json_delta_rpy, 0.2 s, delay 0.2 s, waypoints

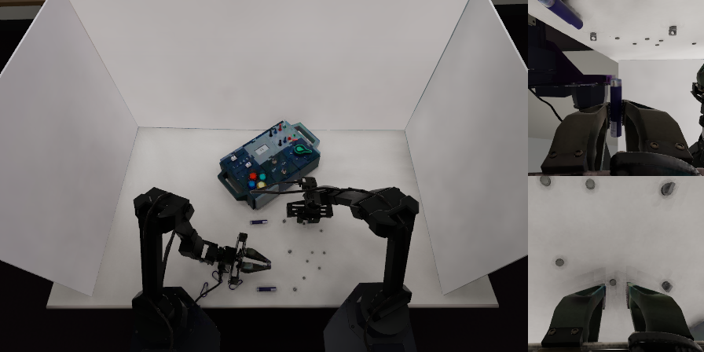R 313 -126 29, -1 12 -99, 1 99 12, 20. L 144 10 106, -17 -95 -25, 98 -18 0, 12. Camera -127 5 1078, 51 0 -86, -3 -100 -2

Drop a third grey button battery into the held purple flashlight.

{"right": {"position": {"x": 1.6, "y": -1.0, "z": -5.1}, "rotation": {"roll": 0.2, "pitch": -0.3, "yaw": -0.5}, "grip": 0.32}, "left": {"position": {"x": -0.4, "y": -0.2, "z": -0.3}, "rotation": {"roll": 0.2, "pitch": -0.4, "yaw": 0.1}, "grip": 0.00}}
